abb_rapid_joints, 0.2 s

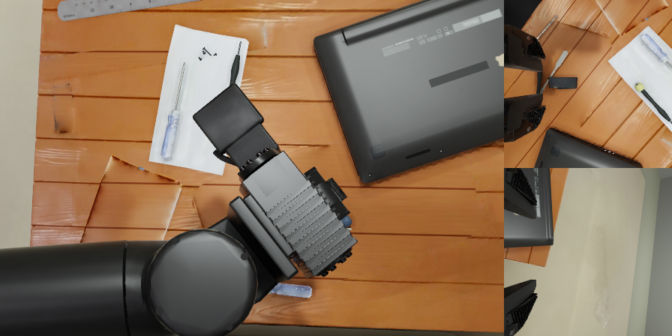R joints 7 -13 -17 -117 3 47 34, 493 -345 183, 81 20 -56, 25 -97 3, 82. L joints -49 25 -92 -105 138 -34 80, 300 0 74, 0 0 -100, 62 -78 0, 33. Camera 284 -1 836, 10 7 -99, 2 -100 -7
T_ROB_R: MoveAbsJ [7.4,-13.4,-16.6,-116.7,2.7,46.5,33.8], vmax, fine, tool0;
T_ROB_R: g_MoveTo 82.4;
T_ROB_L: MoveAbsJ [-48.7,24.8,-92.5,-105.3,137.6,-34.0,80.0], vmax, fine, tool0;
T_ROB_L: g_MoveTo 32.9;

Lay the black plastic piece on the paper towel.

T_ROB_L: MoveAbsJ [-48.8,24.6,-92.4,-105.2,137.6,-33.9,79.9], vmax, fine, tool0;
T_ROB_L: g_MoveTo 33.5;
